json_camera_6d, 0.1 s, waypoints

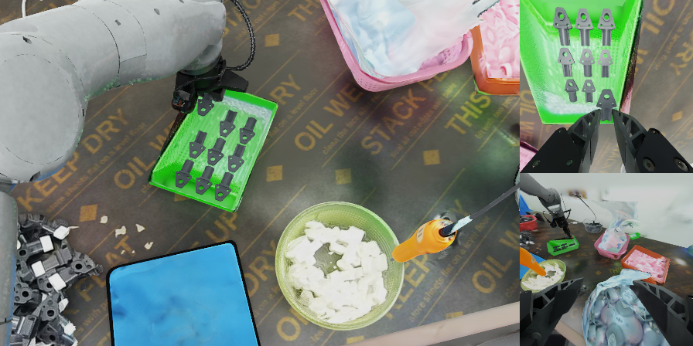R 470 -2 567, -47 -41 78, 81 -56 19, 79. L -88 -136 860, 1 23 97, -94 -33 9, 15. Camera 824, 0 -37 -93
{"right": {"position": [0.470, -0.002, 0.567], "rotation": [-0.359, -0.720, -0.594, 0.807, -0.559, 0.190], "gripper": 0.079}, "left": {"position": [-0.088, -0.136, 0.860], "rotation": [-0.341, 0.915, -0.217, -0.940, -0.329, 0.091], "gripper": 0.015}}

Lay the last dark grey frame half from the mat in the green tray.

{"right": {"position": [0.470, -0.002, 0.567], "rotation": [-0.359, -0.720, -0.594, 0.807, -0.559, 0.190], "gripper": 0.079}, "left": {"position": [-0.088, -0.119, 0.902], "rotation": [-0.342, 0.915, -0.215, -0.940, -0.329, 0.094], "gripper": 0.000}}
